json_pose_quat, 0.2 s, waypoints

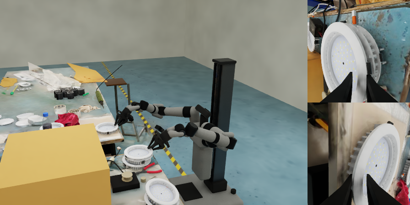R 654 -73 27, 70 25 -67, 68 8 73, 19. L 549 378 72, 73 -21 -65, -68 -8 -73, 18. Base. Camera 949 1711 845, -28 -90 -34, -95 30 0
{"right": {"position": [0.654, -0.073, 0.027], "rotation": [0.208, 0.581, 0.706, 0.347], "gripper": 0.019}, "left": {"position": [0.549, 0.378, 0.072], "rotation": [0.204, -0.640, 0.646, -0.363], "gripper": 0.018}, "base": [0.000, 0.000, 0.000]}

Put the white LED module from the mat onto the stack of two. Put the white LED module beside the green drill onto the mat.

{"right": {"position": [0.644, -0.073, 0.036], "rotation": [0.210, 0.581, 0.706, 0.346]}, "left": {"position": [0.538, 0.381, 0.083], "rotation": [0.204, -0.642, 0.643, -0.363], "gripper": 0.019}}
